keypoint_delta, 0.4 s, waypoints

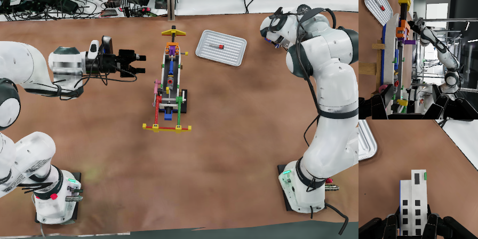R 530 1156 1036, 0 92 40, 65 -30 69, 45. L -136 901 673, 99 14 7, 13 -99 5, 74. Camera 1221, 0 90 43, 100 0 0

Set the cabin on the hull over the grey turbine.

R404401448509492509462523452 L532382590502540542469541535
